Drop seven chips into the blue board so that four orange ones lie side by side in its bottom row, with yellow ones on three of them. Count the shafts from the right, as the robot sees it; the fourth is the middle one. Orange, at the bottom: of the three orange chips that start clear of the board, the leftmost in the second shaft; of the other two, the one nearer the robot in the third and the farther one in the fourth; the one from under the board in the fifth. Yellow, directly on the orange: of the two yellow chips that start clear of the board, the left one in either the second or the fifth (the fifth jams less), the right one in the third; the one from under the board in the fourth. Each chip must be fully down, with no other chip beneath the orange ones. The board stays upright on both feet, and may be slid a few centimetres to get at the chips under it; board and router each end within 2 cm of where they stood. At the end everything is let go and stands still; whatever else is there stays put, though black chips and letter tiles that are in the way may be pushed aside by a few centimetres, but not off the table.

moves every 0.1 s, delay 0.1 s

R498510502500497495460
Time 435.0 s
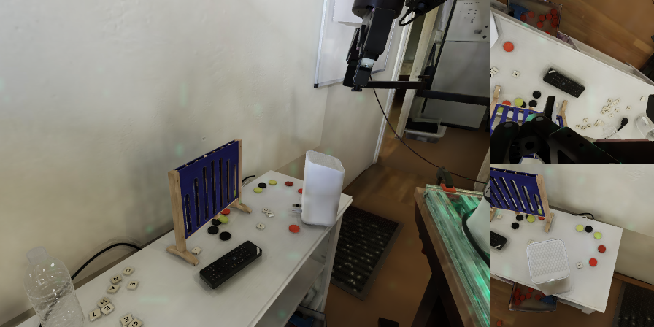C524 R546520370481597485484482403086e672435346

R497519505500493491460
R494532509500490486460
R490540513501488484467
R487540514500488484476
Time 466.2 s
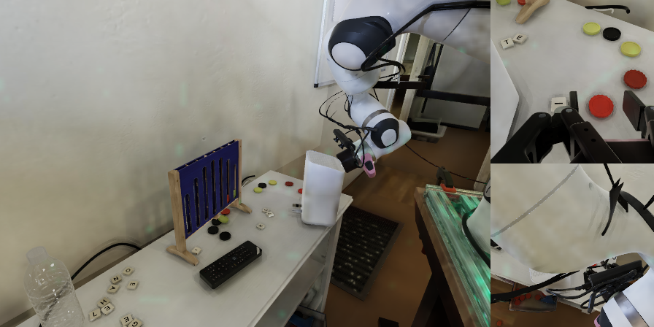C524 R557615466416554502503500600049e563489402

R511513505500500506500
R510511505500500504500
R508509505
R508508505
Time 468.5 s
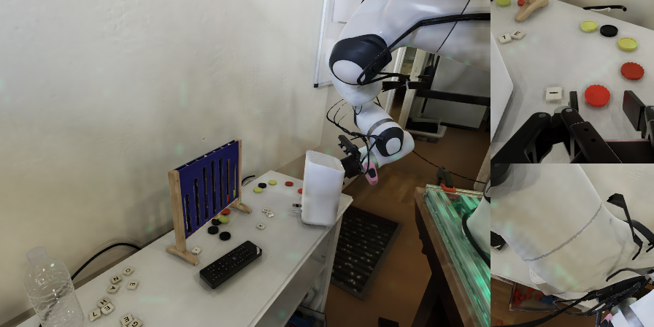C524 R559618467413549502502500600049e566495407

hold
R494506501
R488512502
R485517503
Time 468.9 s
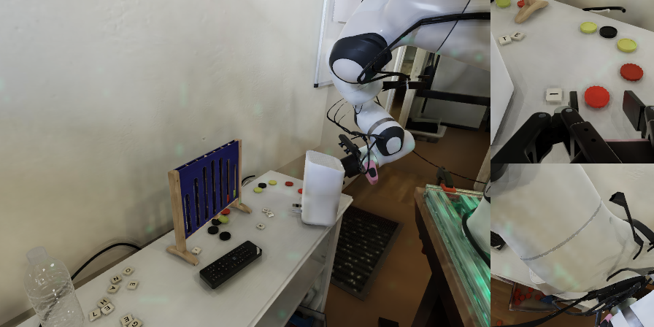C524 R559618467413549503503500600049e565495406

R483519503
R487517504
R490516504
R492516505
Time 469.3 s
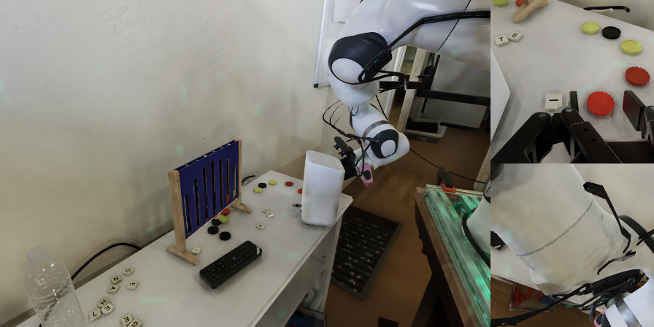C524 R555620467413549503503499600049e565495406

R493517505
R492518505
R493519505
R494519504
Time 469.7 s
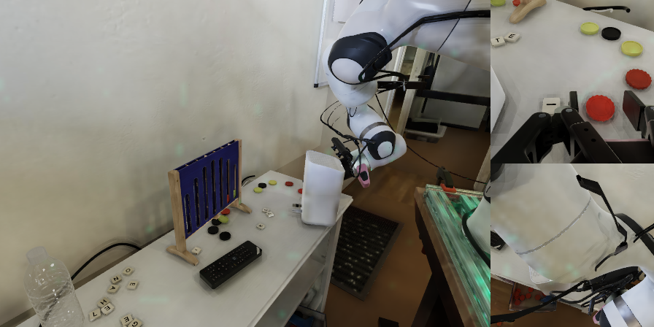C524 R553621468413549503503499600049e565496405

R495519504
R496517503
R498516503
R499514503
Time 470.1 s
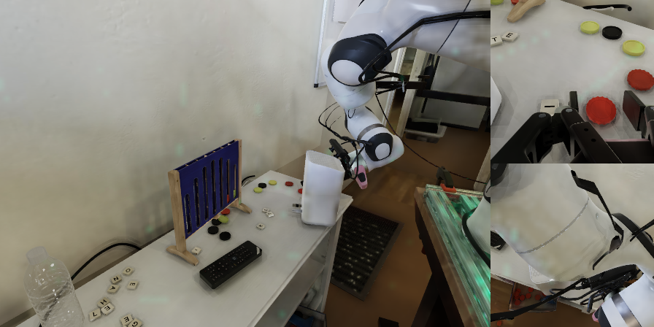C524 R551623468413549503503499600049e564497405

R499514503
R499513504
R499513504
R500512503
R500509502
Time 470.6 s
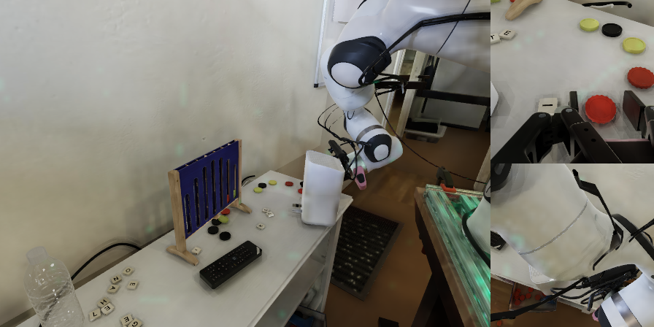C524 R551625468413549503503500600049e564498405

R501505502
R501502502
R502502500
R502502499
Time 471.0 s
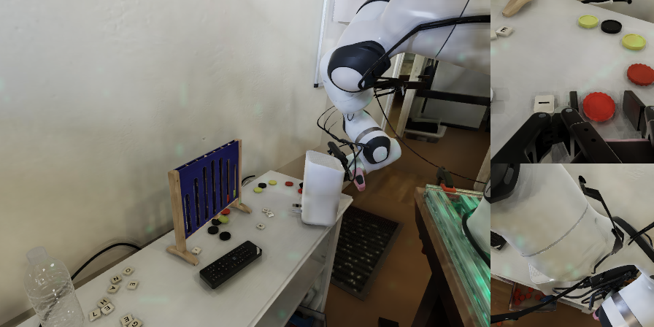C524 R551625469413549503503500600049e564500406

R502502498
R502502498
R502502498
R502502498
R502502498
R502502498
R501502498
R501502498500500499460
R501503498500500499460
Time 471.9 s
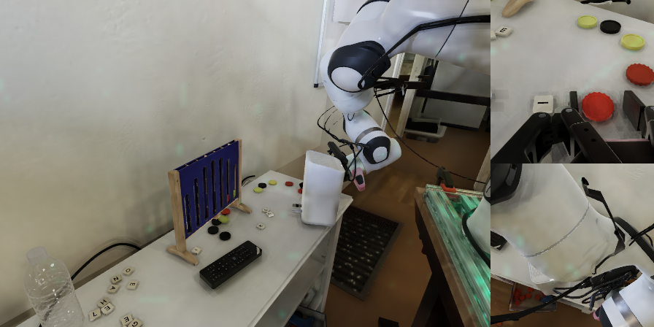C524 R551625469413548503503500600045e565500406

R501503497500500499460
R501503494499500499464
R500504493499499499470
R500504493499499499470
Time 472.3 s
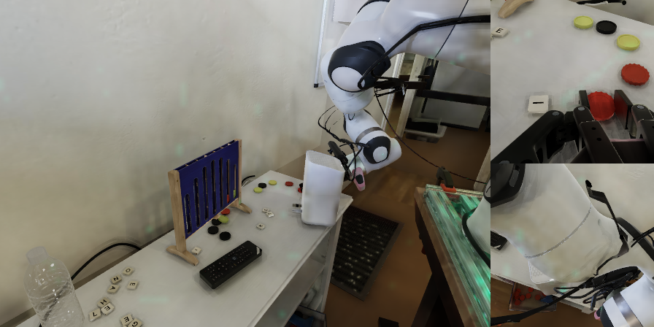C524 R551625470412548504504499600031e565499406

R500504493499499499470
R500504493
R500504493
R500504493
R500504493
R500504493
R500504493
R500504493
R500504493
R498499494499499496490
R496495495499499493490
R493486495499498485490
R489477496499498477490
R485469496499496472490
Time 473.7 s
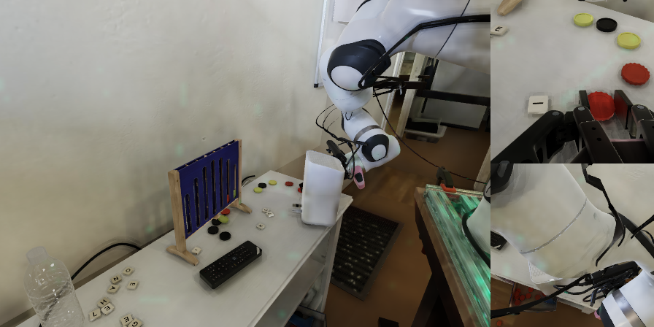C524 R551625471417556502503500600031e562497401

R482460494500495471490
R482454492500494473490
R485451491501493475490
R488452490502491476490
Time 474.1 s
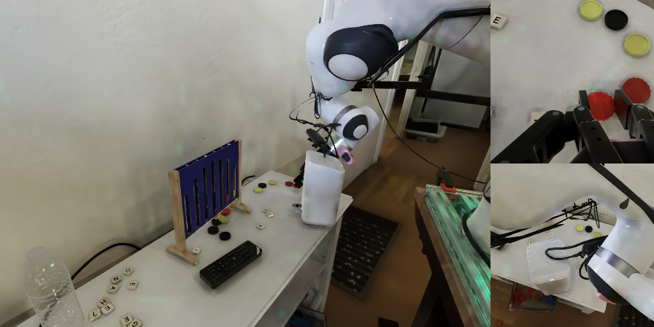C524 R545618470439580497495500600031e554489385

R490453489502490478490
R489455487502487479490
R488457486503486480490
R486458486504483482490
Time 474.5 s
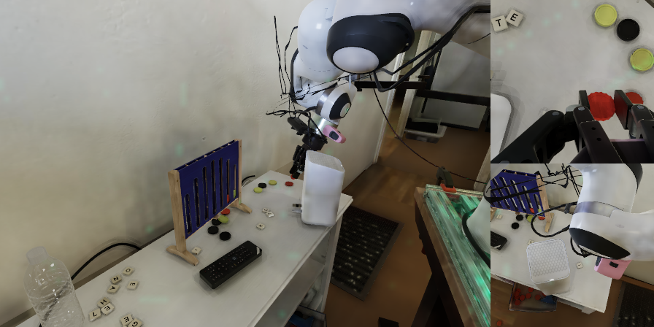C524 R542608468462592494482499598031e551485371

R485459486504482483490
R485460485504480485490
R485461485505479486490
R486463484505478487490
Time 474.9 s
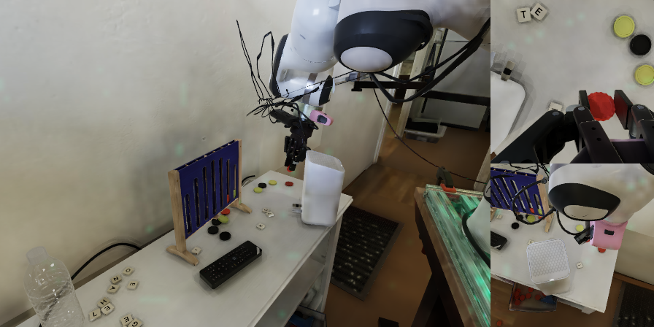C524 R537599464480598493462499592031e550483360

R486464483506477488490
R486465482506476489490
R487466482507474491490
R488467481507473492490
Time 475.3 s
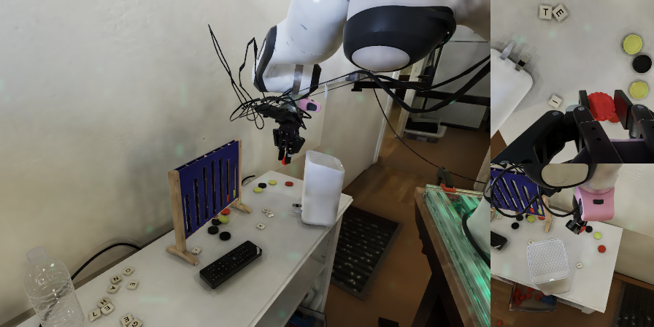C524 R530590458494600497439499579031e550482349

R489468481507473492490
R490468480507472493490
R491469478506472494490
R492469477506472494490
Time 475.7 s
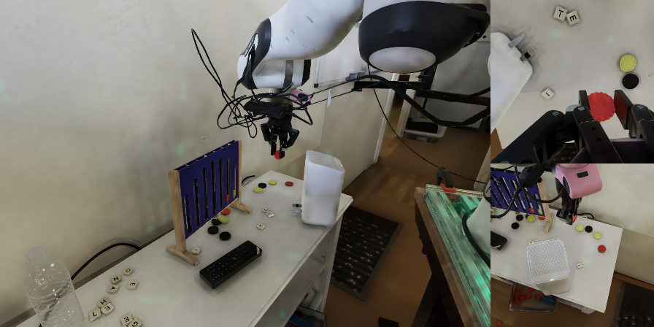C524 R524584454501600503422498562031e551481341

R492469476506472495490
R492470476506472496490
R492471475506472496490
R492472474506472497490
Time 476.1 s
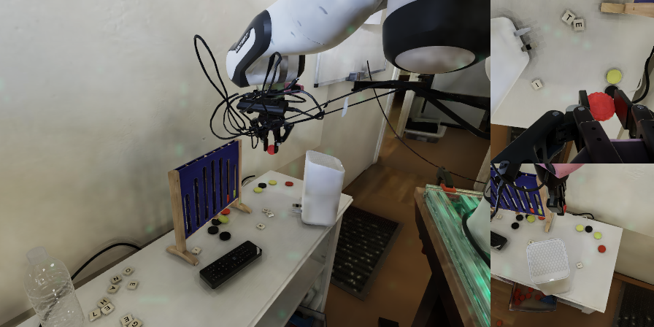C524 R517577447503599512406499535031e555480330

R492472473506472498490
R492473473506472498490
R492473473505472498490
R491474472505472499490
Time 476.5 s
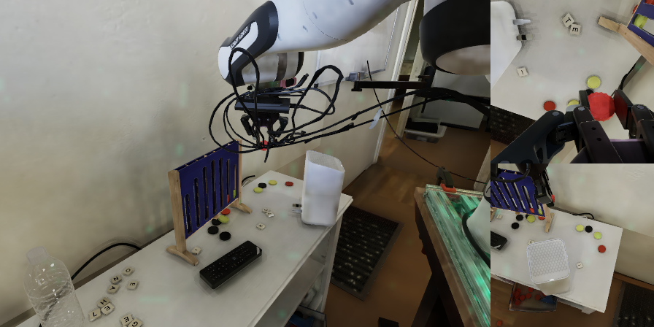C524 R511571440501598521400499507031e559479320

R491475472505472499490
R490477472504471500490
R489478471504471501490
R486479471503472502490
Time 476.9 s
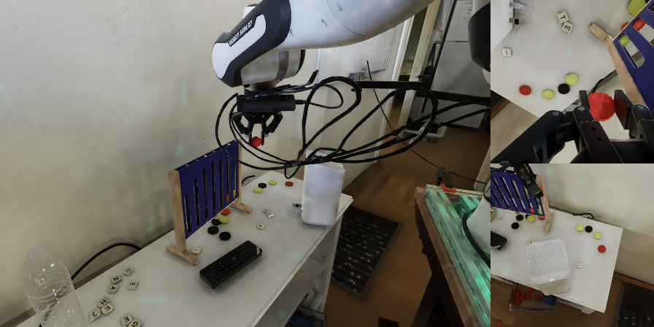C524 R505567433496596529402502479031e564478312

R484480470502472504490
R482482470501472505490
R481484471501472505490
R480486473501472506490
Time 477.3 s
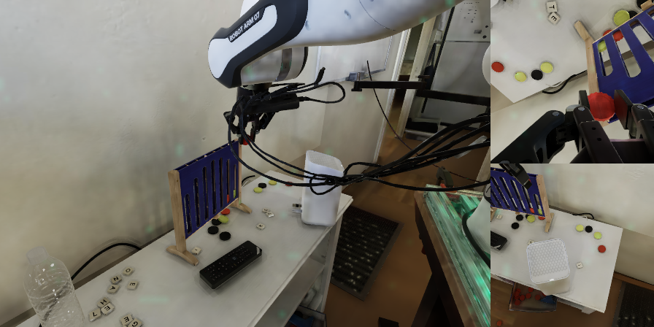C524 R498563427487594533410503456031e568477307

R478488474501471506490
R487492480499479505490
R488496483499481505490
R488498486499482505490
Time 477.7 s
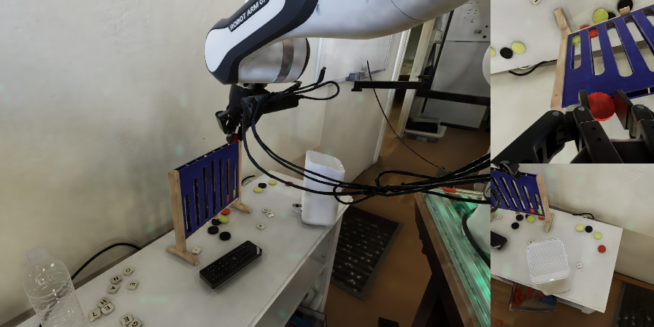C524 R491561422477592533423503437031e571475305

R487498486499482505490
R491498488498487504490
R491497490498487504490
R490497492498486505490
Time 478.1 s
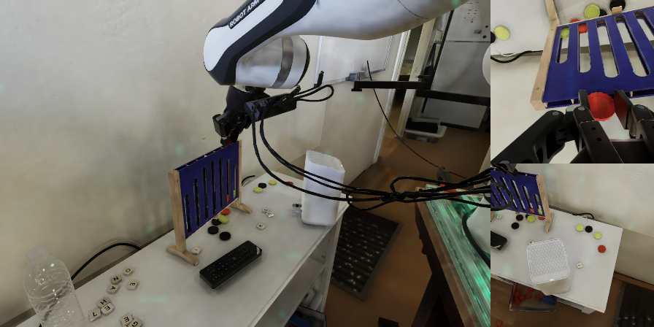C524 R487562420471590532432504427031e571474305

R489497493498485506490
R489497495498486506490
R492496496498489505490
R491496497498489505490
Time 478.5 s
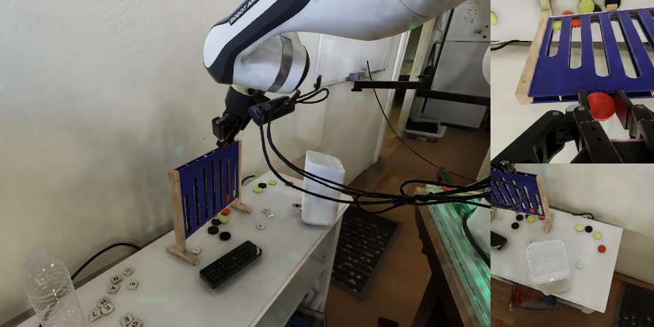C524 R484563419465589530441503420031e571473306

R490496497498489505490
R491496497497490505490
R494495497497493504490
R496494497497495503490
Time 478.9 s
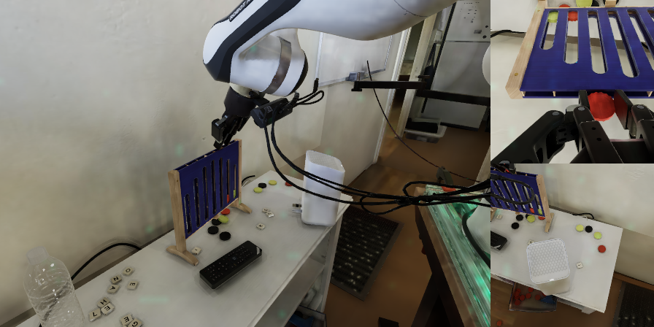C524 R482564419461588528447503416031e570472308

R497493496497497503490
R498493495497497503490
R498494495497497503490
R499494496496498503490
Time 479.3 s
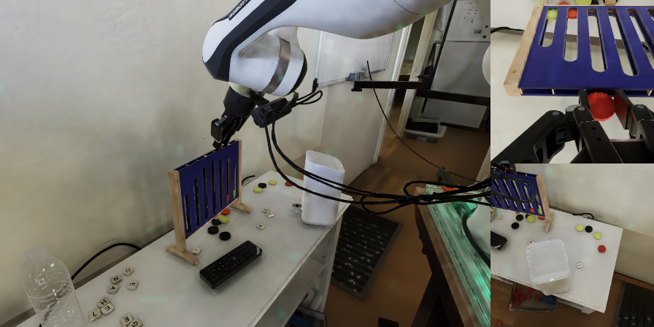C524 R482563419460588527448502414031e570471309

R500495496497499502490
R501497497497499502490
R502499497
R502501498
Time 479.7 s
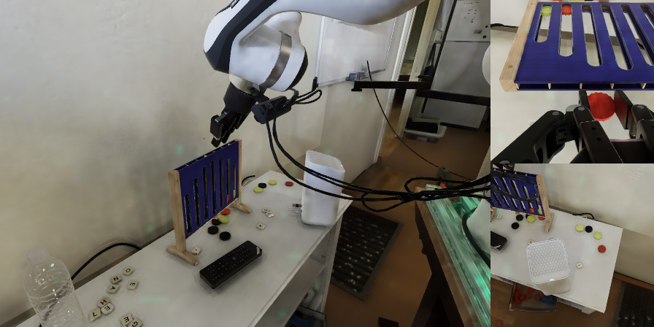C524 R481562419457587524449499414031e570468311

R502502499
R501502500
hold
hold
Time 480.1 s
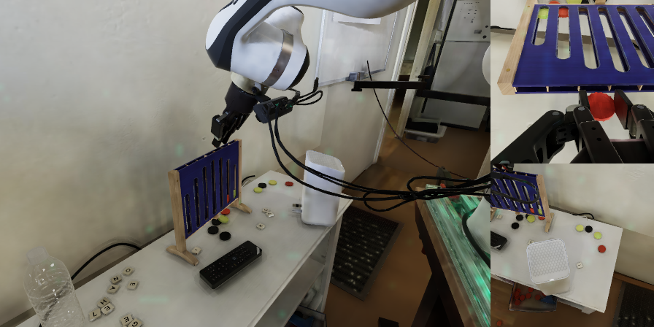C524 R482562418457588523450498414031e571466311

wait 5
R501502503
R501504504
R500506503
R500508503
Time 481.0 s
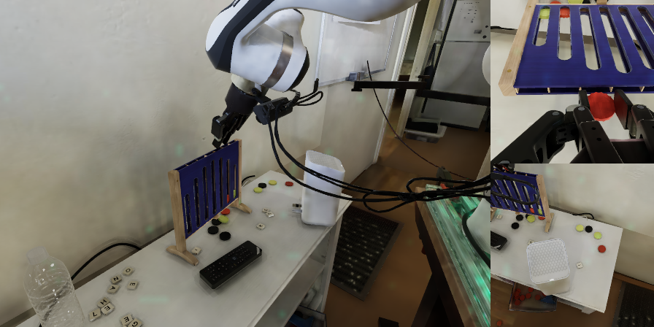C524 R482563418457587524449498414031e570467311

R499508502
R499508503
R498506503
R498504503
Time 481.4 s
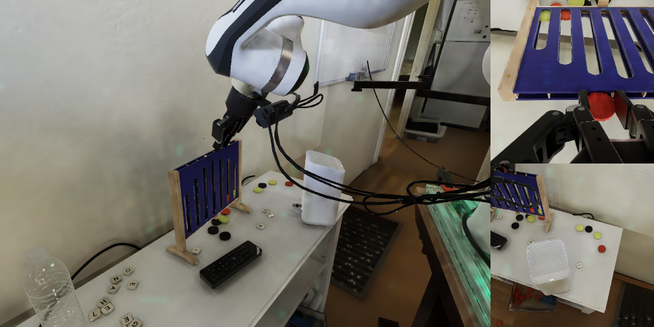C524 R482565418458587524449499414031e570469310

R497502503
R497501503
R497501503
R497501503
R497501502
R496501501
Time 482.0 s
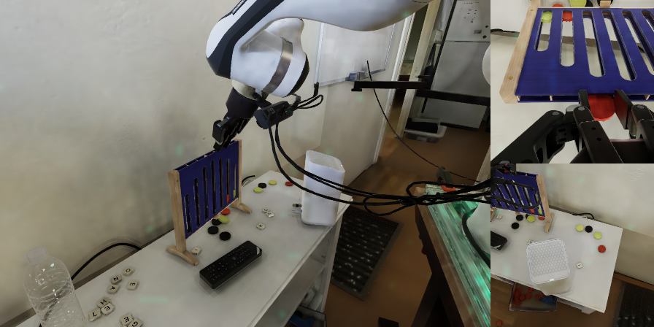C524 R482565419458588524449499414031e570469311

R497500500
R498500500
hold
hold
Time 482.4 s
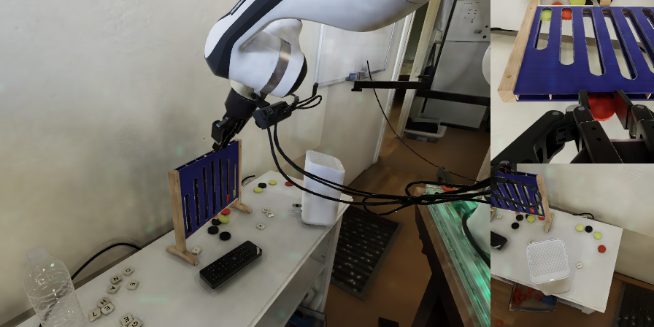C524 R482565419458587524449499414031e569469311

hold
R500500500500500500518
R499500500500500500518
R500500500500500500518
R500500500500500500511
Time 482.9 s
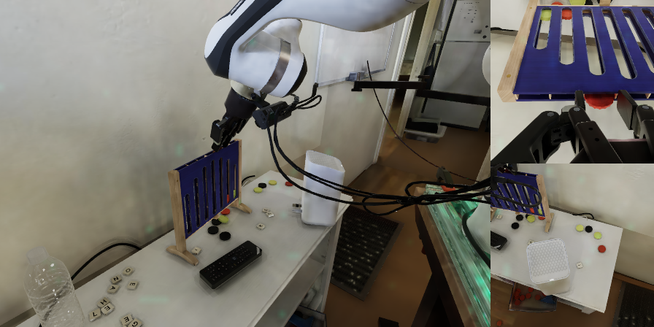C524 R481565419458587524449499414047e569469311

hold
hold
hold
hold
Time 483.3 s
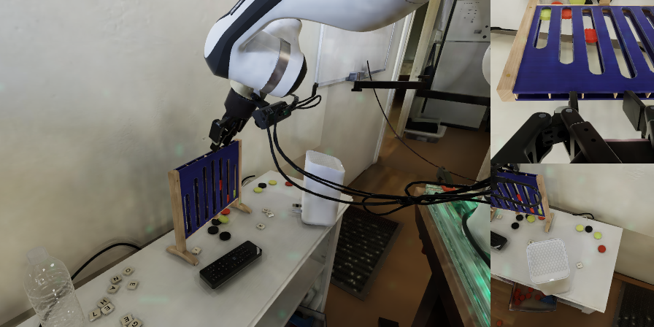C524 R481565419458587524449499414049e569469311

hold
hold
hold
hold
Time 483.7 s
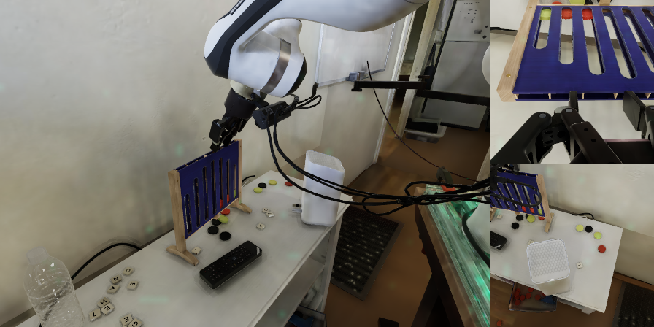C524 R481565419458587524449499414049e569469311

R505499498499506498500
R509498497499512497500
R518496495497520496500
R526494493497524494500
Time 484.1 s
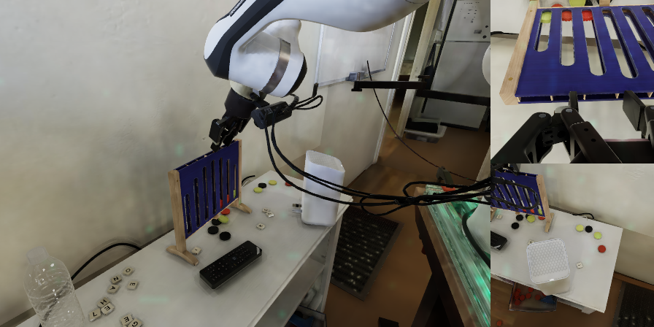C524 R482565419460588525442497418049e570469310

R533494494497527494500
R538493497497529494500
R540496501496530494500
R542498504495530494500
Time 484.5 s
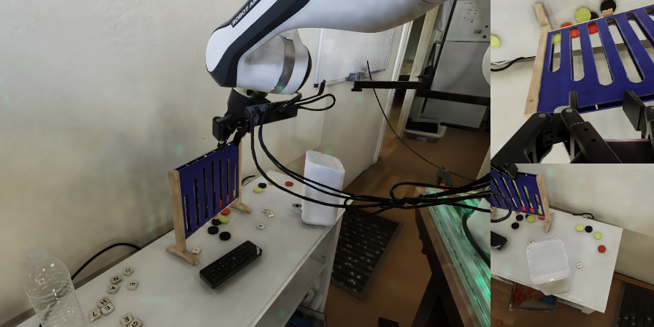C524 R490565419471591530423497436049e572470307

R541500508495530494500
R540501511495530495500
R539502513494530495500
R537504515494531495500
